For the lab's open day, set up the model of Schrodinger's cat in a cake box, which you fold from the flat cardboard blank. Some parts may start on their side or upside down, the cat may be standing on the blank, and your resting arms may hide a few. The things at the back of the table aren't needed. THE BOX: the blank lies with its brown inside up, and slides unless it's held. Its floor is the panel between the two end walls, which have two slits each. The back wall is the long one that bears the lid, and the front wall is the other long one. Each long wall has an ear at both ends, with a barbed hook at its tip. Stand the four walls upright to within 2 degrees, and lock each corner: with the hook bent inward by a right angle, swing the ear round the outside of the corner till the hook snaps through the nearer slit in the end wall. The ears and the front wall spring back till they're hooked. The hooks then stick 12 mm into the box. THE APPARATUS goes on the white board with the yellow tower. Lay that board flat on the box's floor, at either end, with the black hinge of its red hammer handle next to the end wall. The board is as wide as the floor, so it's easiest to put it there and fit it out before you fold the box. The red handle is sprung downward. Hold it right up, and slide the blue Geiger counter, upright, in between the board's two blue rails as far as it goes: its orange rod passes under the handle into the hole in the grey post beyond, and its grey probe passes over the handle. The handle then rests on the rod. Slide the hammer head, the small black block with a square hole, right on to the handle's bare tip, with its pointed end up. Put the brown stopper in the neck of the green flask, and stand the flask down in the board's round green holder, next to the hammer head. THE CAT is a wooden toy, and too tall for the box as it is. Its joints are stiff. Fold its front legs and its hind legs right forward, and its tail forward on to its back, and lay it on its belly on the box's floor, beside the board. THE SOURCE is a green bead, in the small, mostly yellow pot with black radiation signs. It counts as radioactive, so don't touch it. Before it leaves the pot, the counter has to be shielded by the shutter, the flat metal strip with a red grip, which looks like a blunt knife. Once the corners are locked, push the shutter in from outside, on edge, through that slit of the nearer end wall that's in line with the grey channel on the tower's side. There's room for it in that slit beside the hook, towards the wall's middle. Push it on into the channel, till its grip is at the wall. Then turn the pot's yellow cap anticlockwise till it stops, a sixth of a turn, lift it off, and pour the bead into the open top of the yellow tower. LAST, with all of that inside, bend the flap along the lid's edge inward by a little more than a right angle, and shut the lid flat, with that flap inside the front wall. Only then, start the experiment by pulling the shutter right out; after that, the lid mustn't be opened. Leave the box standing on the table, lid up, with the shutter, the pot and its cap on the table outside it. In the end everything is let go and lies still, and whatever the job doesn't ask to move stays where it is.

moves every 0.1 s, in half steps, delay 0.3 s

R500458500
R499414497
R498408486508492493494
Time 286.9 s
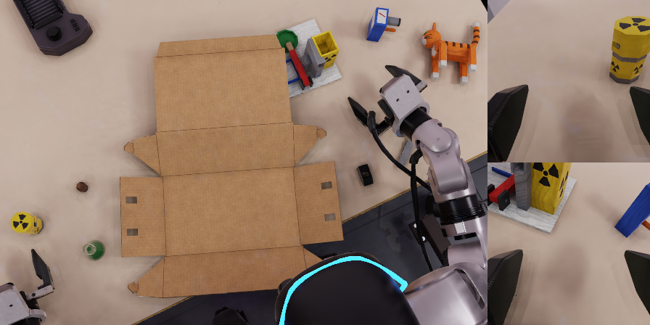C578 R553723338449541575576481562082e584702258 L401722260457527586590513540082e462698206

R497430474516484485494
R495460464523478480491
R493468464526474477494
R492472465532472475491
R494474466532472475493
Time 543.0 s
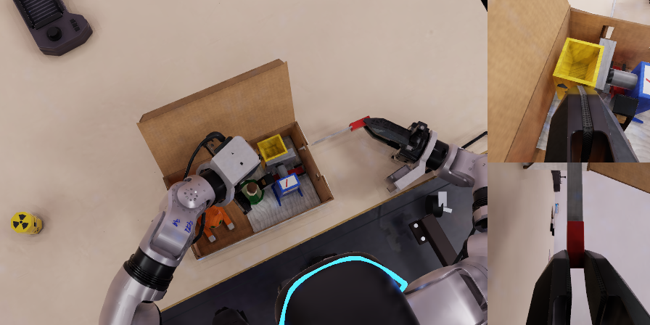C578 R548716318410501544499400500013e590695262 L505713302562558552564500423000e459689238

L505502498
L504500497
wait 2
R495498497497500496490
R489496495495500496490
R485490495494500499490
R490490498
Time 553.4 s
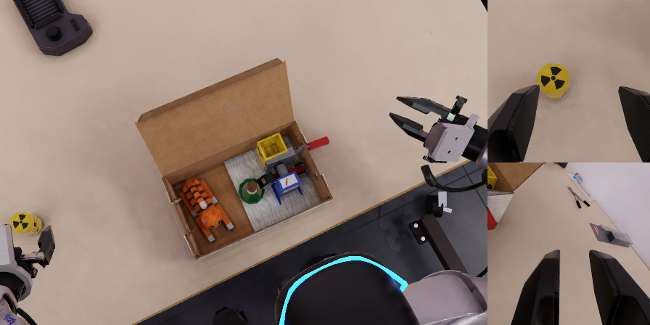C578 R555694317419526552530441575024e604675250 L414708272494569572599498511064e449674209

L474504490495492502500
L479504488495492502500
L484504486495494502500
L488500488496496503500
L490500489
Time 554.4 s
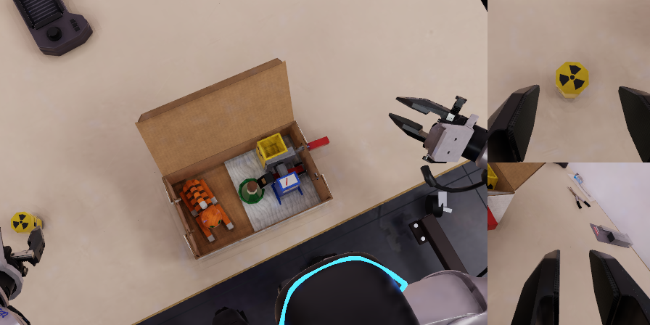C578 R555694317419526552529440575024e604675250 L410710271491571570599498515064e449674212

L496498498
hold
hold
hold
L498514508
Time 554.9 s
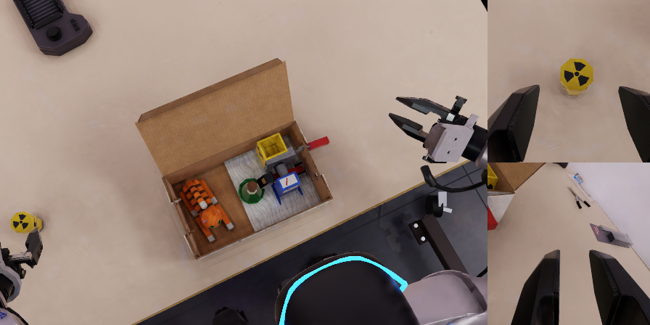C578 R555694317419526552529440575024e604675250 L409710271490571569599499516064e449674212

L497526516500504500500
L499532517
L499534513
L500530509
L501524512
L502520510
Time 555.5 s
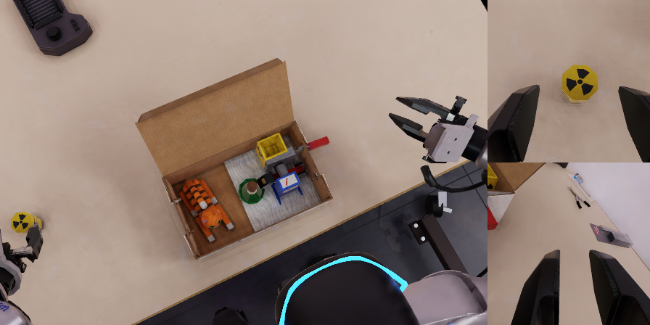C578 R555694317419526552529440575024e604675250 L408713273490571570599499515064e449676215

L504518511
L504518511
L505520513
L504516511
L506510507
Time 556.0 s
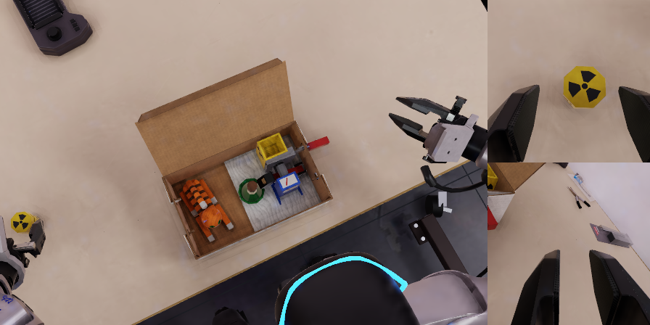C578 R555694317419526552529440575024e604675250 L407717275489571570599500515064e449678218

L505506503
L507506503500504500460
L507506503500504500460
L507506503500504500460
L505504503498502499468
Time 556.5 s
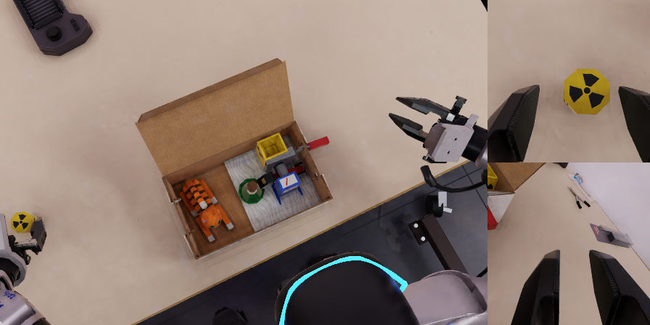C578 R555694317419526552529440575024e604675250 L407718276489571570599500516057e449678220

L505504503498502499468
L504504502498502499468
L502504501
L503504499
L503504499
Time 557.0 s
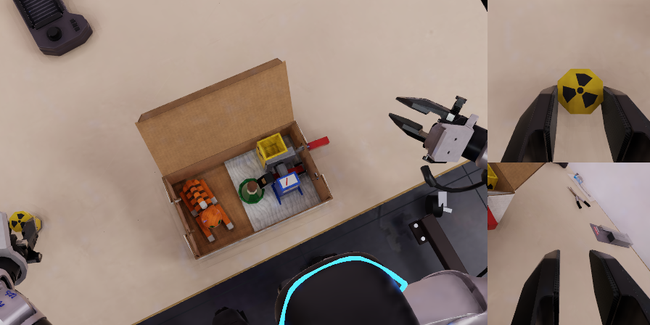C578 R555694317419526552529440575024e604675250 L407718276490571570599500514033e449678220

hold
hold
hold
hold
R476502491501486503506 L503472499
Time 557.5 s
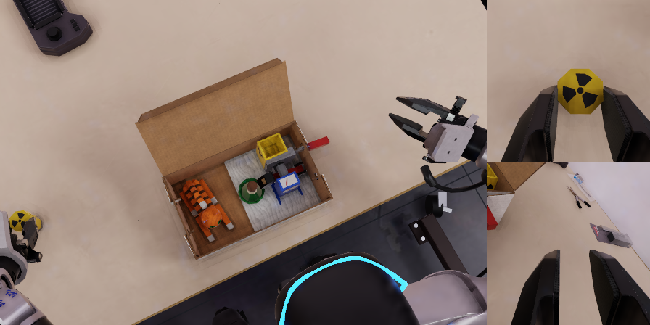C578 R555694317419526552529440575024e603675250 L408718277490571570599501513033e449678220

R450502483500472504506 L504442497
R461508484498476504500 L503446499
R464512483495478502507 L519438498512508503490
R460510481496474503506 L538432494520516505490
R456508482498474504500 L542422495523518507490
R456510482497472505507 L553416509530522507490
R452512480496470505507 L559416510533526509490
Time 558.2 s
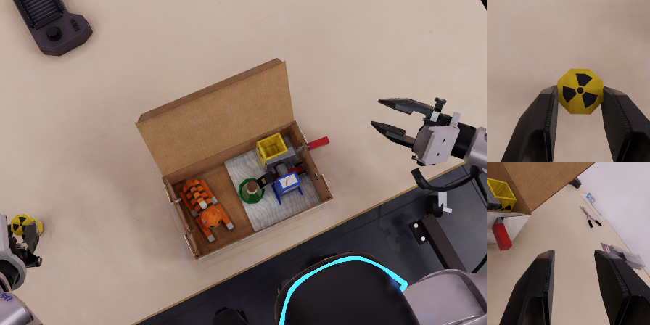C578 R547694315411522539520440578034e602678254 L411714273494573568599497511033e449676216

R457510482496474505500 L552422511531524510490
R456512477494472504506 L554416516534526512490
R449512476496468505506 L559418515536528512490
R458508481497474505500 L550430512531524510490
R457512480496472505507 L552430516533526511490
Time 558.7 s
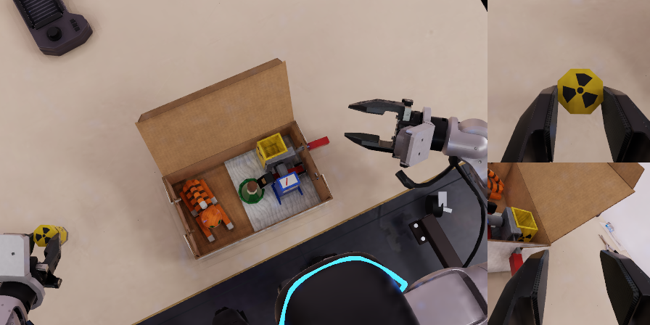C578 R536695311404518519505441580043e598682261 L424705270506564577600497495033e451673202

R447512475496468505507 L561434511533528509490
R457508482498474504500 L549448508527522508490
R457512478496472503500 L552446511529524509490
R447512475498466504500 L561448511531528510490
R457508482498474504500 L548460507523522508490
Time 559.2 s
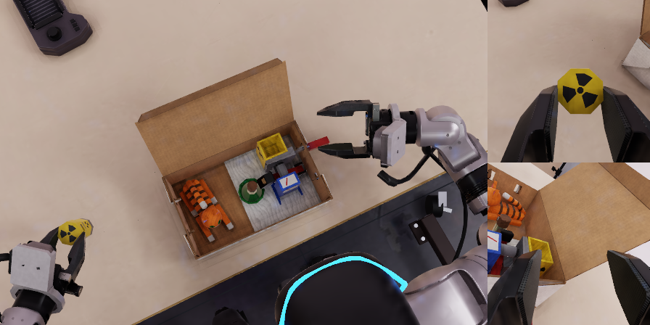C578 R525695307401513497490441580053e591688268 L437696270519550585597502477033e454675195

R460510481499472502500 L548462507524524509490
R449510476498466504500 L558462509529528509490
R433506473498460508500 L572464511533534509490
R436510472497458505500 L577466514533536509490
R461508480499472502500 L575472515533536509490
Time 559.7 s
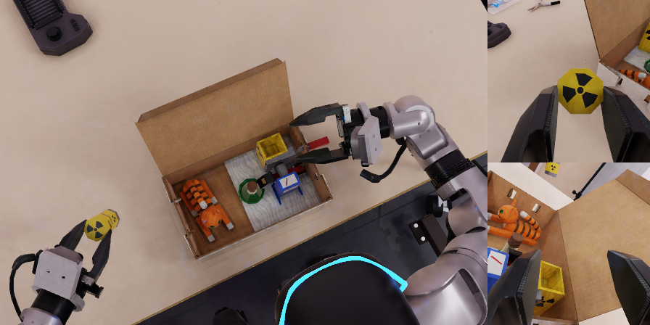C578 R515697303403509477476441577053e582693275 L448690272533536587592509462033e456678193

R485506491500488500500 L575478515532536508490
R498502495 L574484517532534508490
R495498496 L573488519532534508490
R495496496e504486511 L572494520532536508490
R495496496e504484511 L571498522532536508490
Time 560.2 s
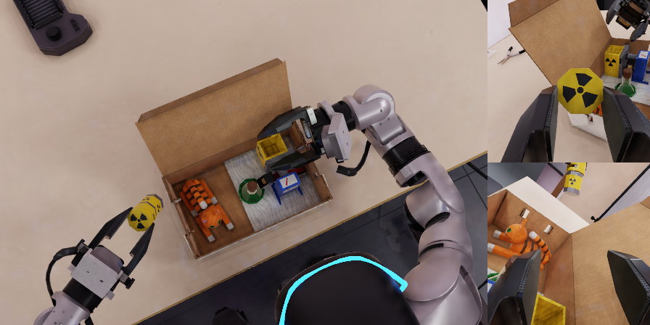C578 R506698299409505458464441572053e569695280 L465686275555519582578523442033e457685196

R497496496 L568506525530534507490
L567510527530534507490
R499496502 L562516529527532508490
L552516526525530507490
L538516522519522507490
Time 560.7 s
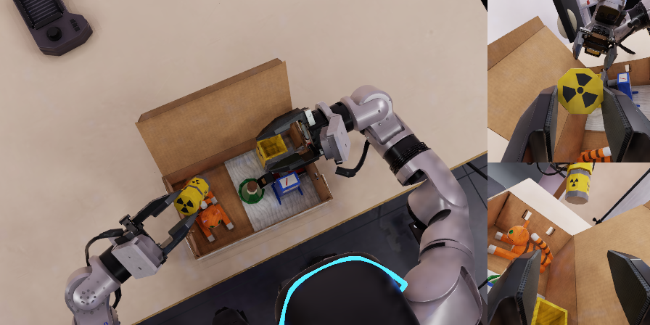C578 R506698299410505457463441571053e569694281 L481685280575504566560540431033e458694207

L528514520515516505490
L521512516514514504490
Re506488507 L517508517514512502490
Re506488507 L512506512512510503490
L510504511510508502490
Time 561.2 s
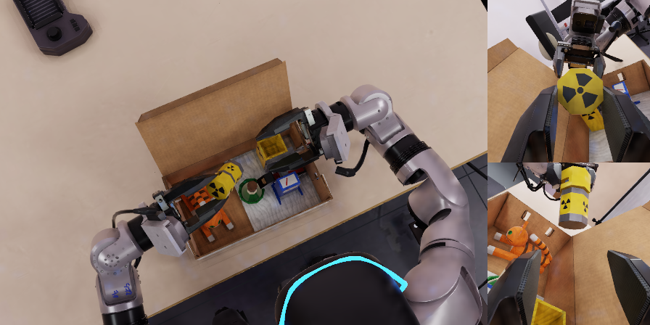C578 R505698299410505457463440571053e570693282 L491689286586498551545551427033e462699219

L511500510510506502490
L510498511511506501490
L511498510513506501490
L507496508511506501490
L505494504508504502490
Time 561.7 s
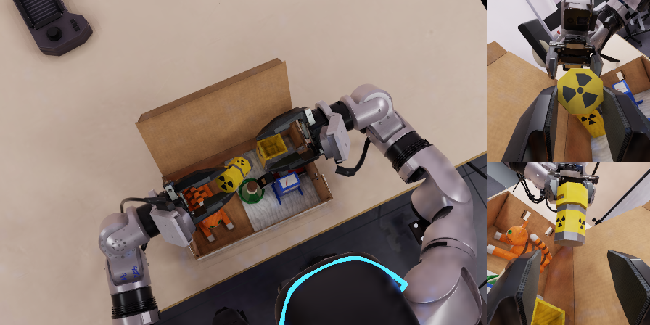C578 R505698299410505457462440571053e570692282 L494692289589496545540555426033e464701225

L501490503506502501490
L502488501506500501490
L502486501506500501490
L502486501508500502490
L501490503
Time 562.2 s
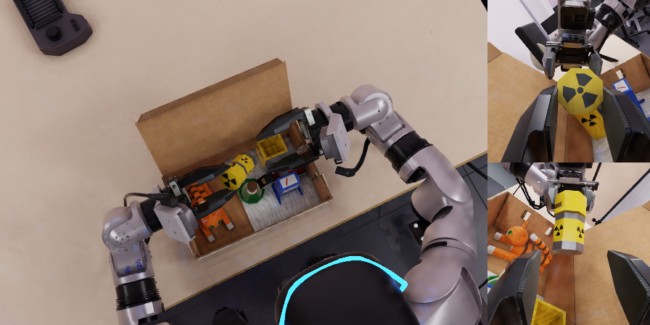C578 R505698299410505457463441571053e570692282 L495694290590496543538556426033e465701228

L499494502
hold
hold
hold
R486500493497500501500
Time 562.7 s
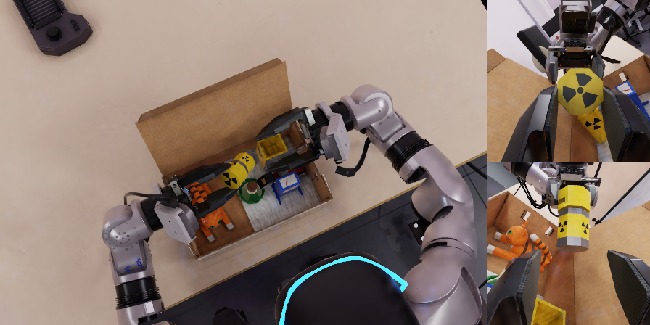C578 R505698299410505457463440571053e570692282 L495692290590495543537559428033e465701228

R474500486
R469502481496500500500
R468504478
R472504480
R477506483
R481504484
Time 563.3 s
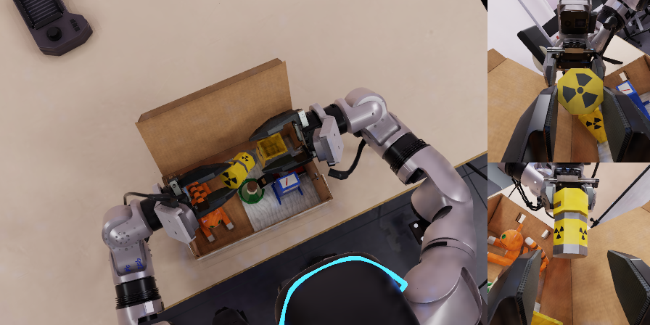C578 R502697298409504458464441572053e570692282 L495692290590495543537559428033e465701228

R482502487
R480502486
R478502485
R482502487
R487502490
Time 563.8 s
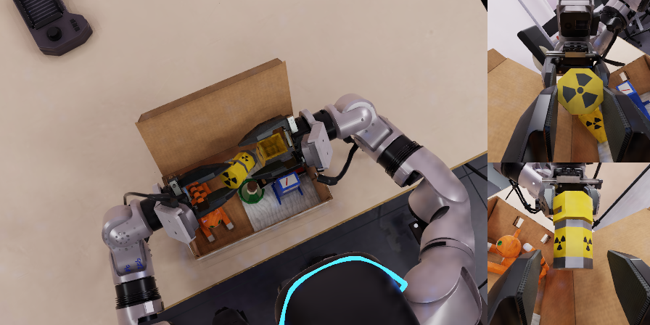C578 R498698296409504459464442573053e569693282 L495692290590495543537559428033e465701228

R493500490
R495500491497498501460
R495500491497498501460
R496502494498498499461
R495502496500498500470
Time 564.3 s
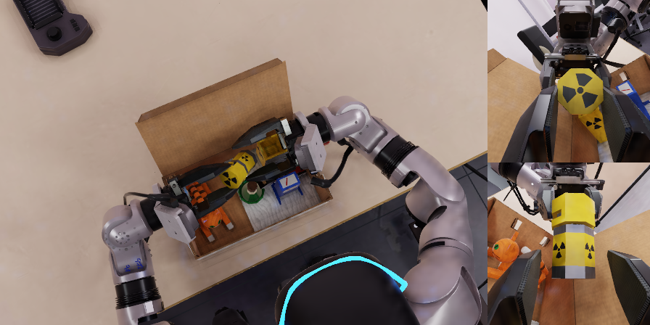C578 R496697295409504458464442573046e568693282 L495692290590495543537559428033e465701228

R497502496500498500470
R497502496500498500470
hold
hold
hold
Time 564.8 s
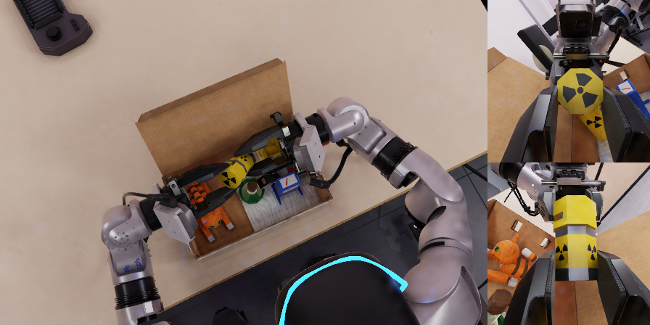C578 R496698295409503458464443574030e568693282 L495692290590495543537559428033e465701228

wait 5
L503498499493494488490
L503498499485484475490
L502496501479478468490
L504494502479478468490
L504494502479478468490
L504494502480478467490
L504494502480478467490
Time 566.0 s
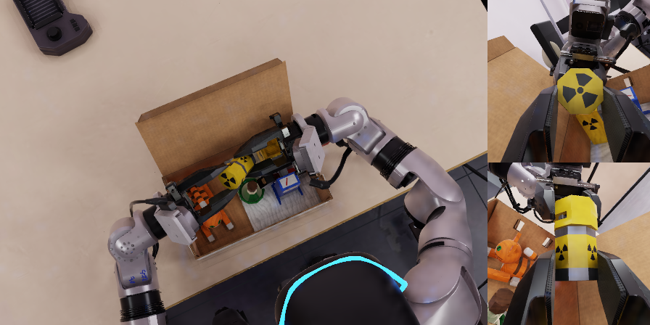C578 R496698294409504458463443573030e568693282 L494693290584488553552547428033e467703223

L504494502480480467490
L504494502479480468490
L504496502479478468490
L504496500479478468490
L504496500480478467490
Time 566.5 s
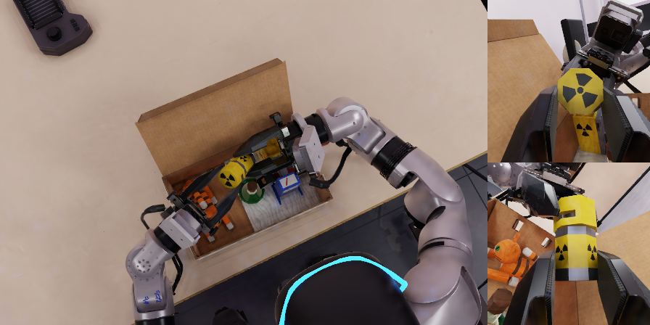C578 R496698295409504458464443573030e568693282 L494693290569480570573520435033e470706214

L506496501478480466490
L507498499478480467490
R502500496 L507498499479480468490
R502500496 L507498499479480468490
R502500496 L508500497488488479490
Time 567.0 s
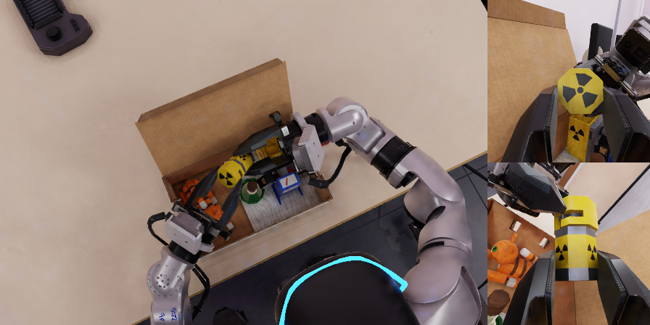C578 R496698295409503459465443574030e568693282 L493692291549478585585492449033e475708207

R502500496 L508500497493496490490
R502500496 L504496491500502500490
R502500496 L500490485501506503490
R502502496 L490480473
R504502500 L482472463
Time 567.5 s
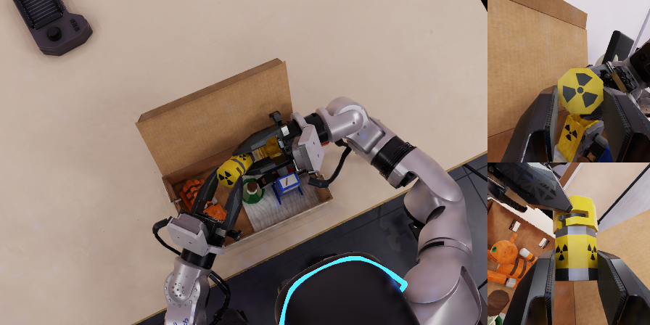C578 R495698295409503459465443574030e568693282 L493692291535481592588474461033e479708204

R504504502 L487478472
R503504504 L495488487
R503500508 L503502495
R503498508 L502504496
R502498505 L502504496
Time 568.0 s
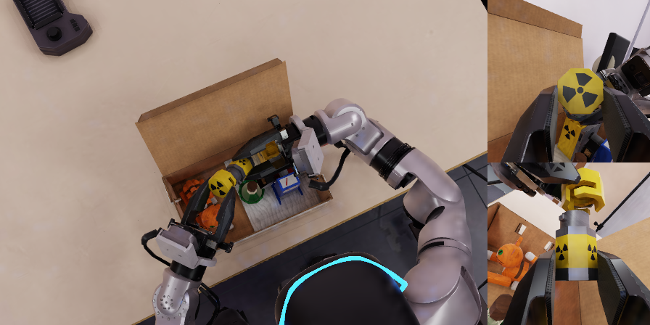C578 R495698293410503456462443573030e567693282 L490688287537480591588476459033e477706200

R500498504 L504506497
L504506497
L504504497
L503504499
hold
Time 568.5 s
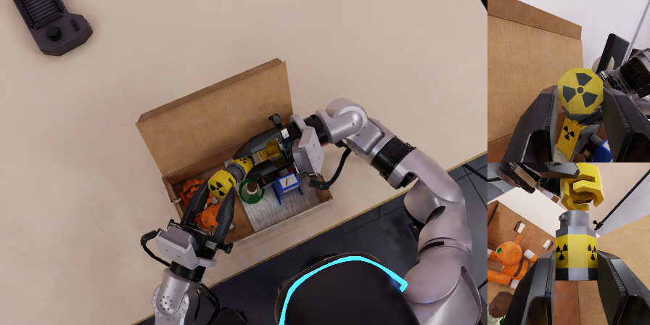C578 R496698294410503457463443573030e568693282 L490688286537480591588475459033e477706200

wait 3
R519494511493510492490 L475500488488500507490
R538490522487520485490 L451498477475500517490
R547488526480524482490 L435500470467500522490
R544488525479524484490 L431504468467498522490
R545494526479524484490 L428514469467498522490
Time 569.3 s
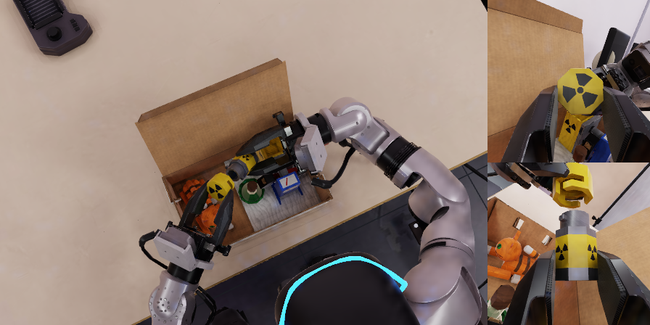C578 R498698296408506461464445576030e571692282 L488689285538487591588476459033e474704199

R547500526479524484490 L428518469467498522490
R546508528479524484490 L423526471467498522490
R547514531479526484490 L421530470467496522490
R530508521485518489490 L444518483480496515490
R529512518487516490490 L446522484482496516490
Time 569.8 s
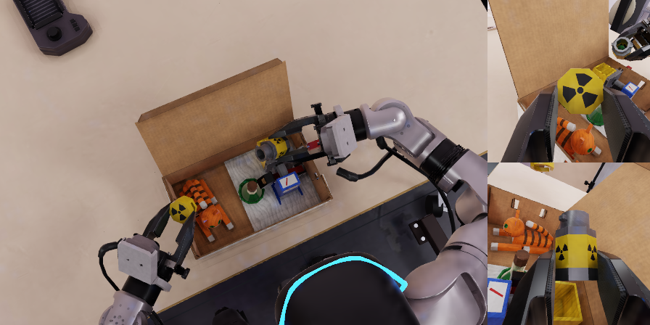C578 R510699302404518478473462589030e584685279 L475694277540520590592483463033e463690192

R536522523485520489490 L439532478478496518490
R532520522487518490490 L443530480481496518490
R516508512494510495490 L442532482481496518490
R506498507 L439540480477498520490
R503498504 L443538480480496519490
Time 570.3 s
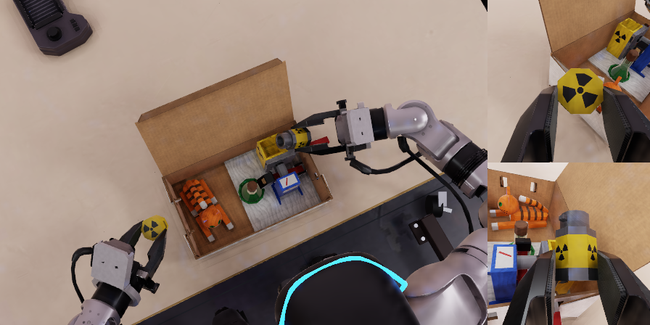C578 R518704307404527490483476596030e589681276 L464701272536542583593488466033e459682191

R503498504 L443542480480496519490
R504498502 L445546481480498519490
R504498502 L443550480478498518490
L459530488487496514490
L468526492493496510490
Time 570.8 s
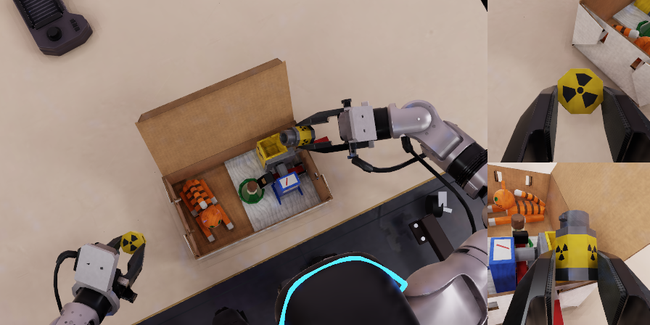C578 R519704308404528492486478596030e590680276 L454711267531559574594493467033e457678192

L473524496496498509490
L472526498497498507490
L477524498497498507490
L481518498497496505490
L482512500499496506490
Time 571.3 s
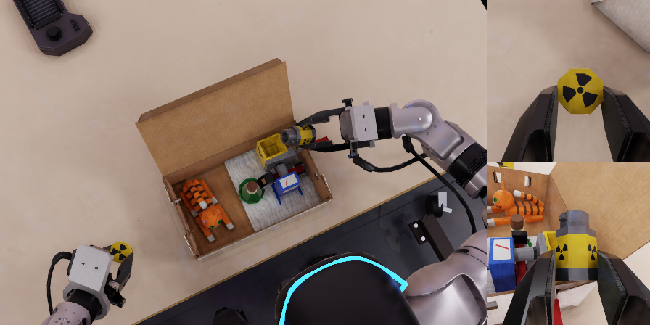C578 R519704308404528493486478597030e590680275 L449720264526569568594497467033e456678193

L483508503
L485508504
L485510504
L485508504
L485502504
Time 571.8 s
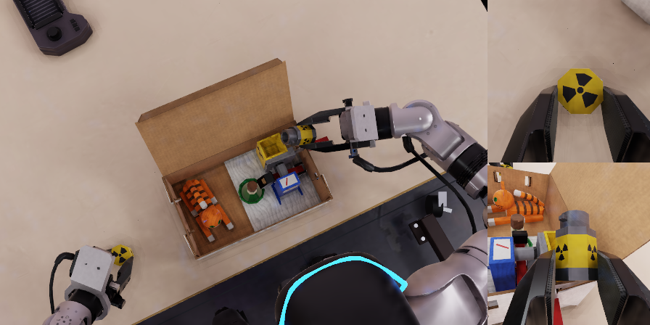C578 R520704308404528493486478597030e590680275 L448725263526571565594497466033e456679194

L485496504
L485492504503496504518
L486492507504496502518
L486492507504496502515
L487492505
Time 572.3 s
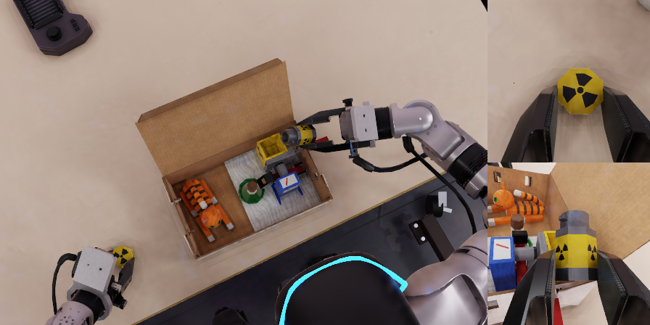C578 R520704308404528493486478597030e590680275 L448727263526571565594497466034e456681195

L490494502
L492494503
L496498500
hold
hold
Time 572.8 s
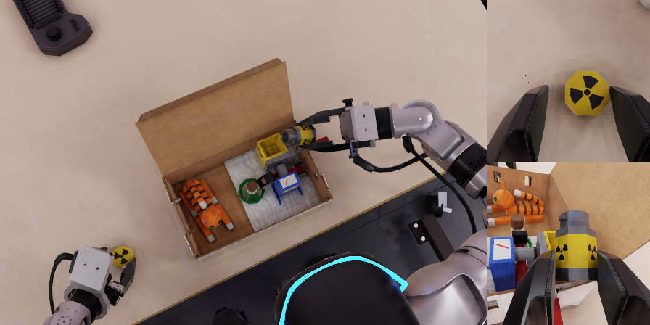C578 R520704308404528493486478597030e590680275 L447726264524571566595498467050e456681195

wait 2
R497502501502500486490 L498482490
R496504505506502472490 L493466481
R495506502505502476490 L497468488
R497512496503500475490 L496464494502502501500
R499512497505500476490 L497466492
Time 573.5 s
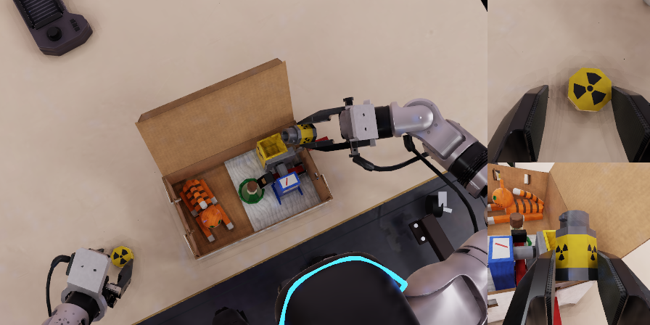C578 R520703309406532493486477596030e590679276 L445725262523571566595499469050e456680194

R498510499506500474490 L497468488
R499512497502500481490 L498474495
R500514500505500476490 L498484499
R500516500509500467490 L500492500
R500518500511502461490
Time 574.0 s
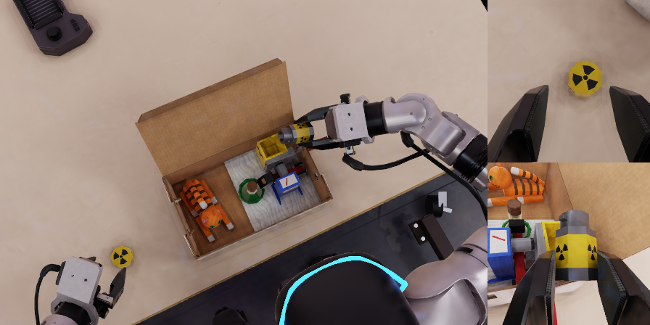C578 R519704309412548495482476595030e590673278 L444719259523572566595499468050e456675191

R503522499510502460490
R504520500510502460490
R504516502509502462490
R504514497508502464490
R502512496507502466490
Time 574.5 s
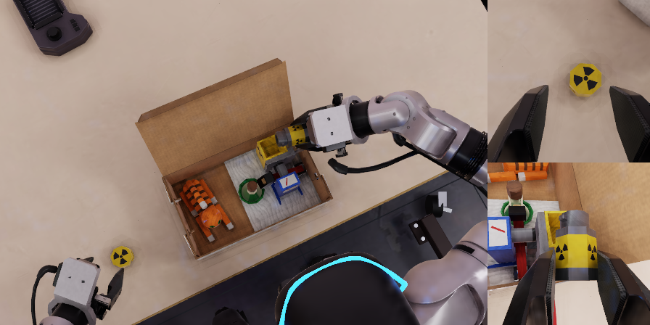C578 R518705309426567499476475594030e588669281 L444717259523571567595500468050e456674191

R501510498506500468490
R502508501506500468490
R502506501507502470490
R502504501508502473490
R501504503507502475490
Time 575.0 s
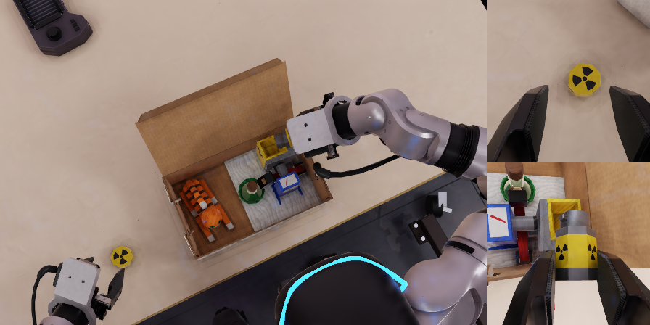C578 R518705308444583503469476592030e582666285 L444717259523571566595499468050e456674191

R500504504507502477490
R500504504505500485490
R502504505503500493490
R500502504
R497500505
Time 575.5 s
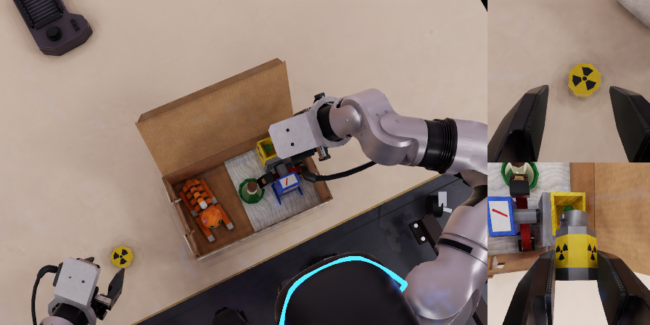C578 R518705308459591506465478591030e576663289 L444717259523571566595499468050e456674191

R497500505
R497500505
hold
hold
hold
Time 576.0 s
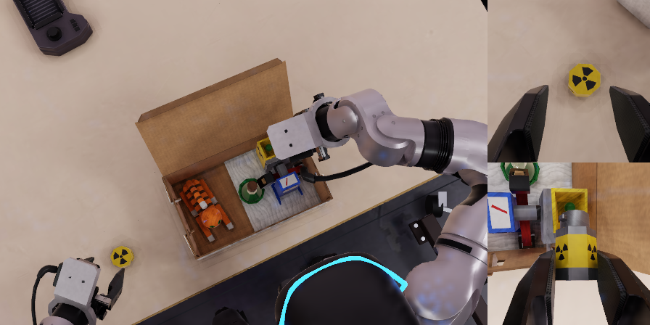C578 R518705308461592507465478591030e576663289 L444717259523571566595499468050e456674191

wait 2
R501498498495500515490
R503496499492502532490
R502490501489502543490
R496480505491500547490
R518468513492508540490
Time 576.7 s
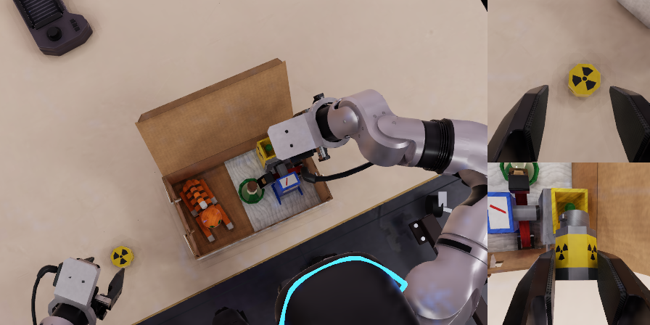C578 R519707308458591506465478591030e577664288 L444717259523571566595499468050e456674191

R545460521491518533490
R564464528491526524490
R565474526491528520490
R561480526491526514490
R562490527492526512490
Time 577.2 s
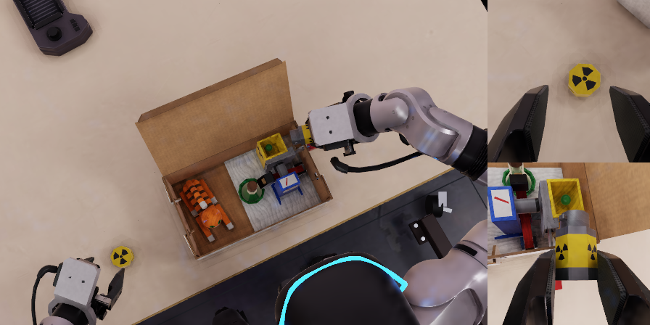C578 R526705310437578503479480596030e589665280 L444717259523571566595499468050e456674191

R566498529492526512490
R570506530490528511490
R565510530492528512490
R569522528491528509490
R573526528490528507490
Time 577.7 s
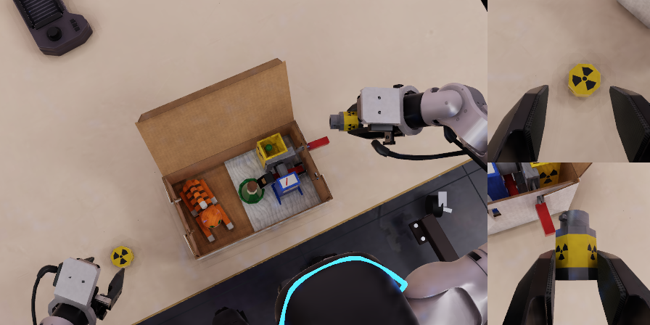C578 R541705315433574510501487599030e594658272 L444717259523571566595499468050e456674191

R552514522495520506490
R548524520495520506490
R551536517492520507490
R559544521490522507490
R550530517494518504490
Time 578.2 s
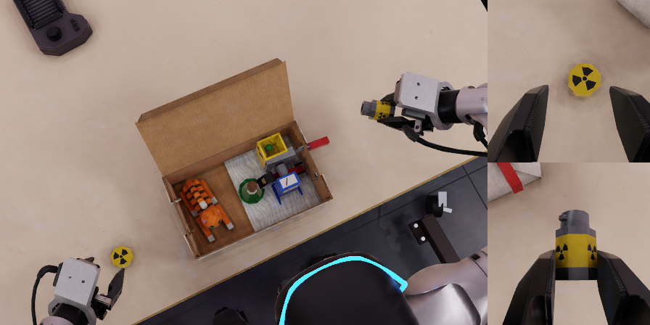C578 R554711320432571518519493598030e595659271 L444717259523571566595499468050e456674191

R539530511496514500490
R530532507496510498490
R526534506496508500490
R523526507498508499490
R522520506500508500490
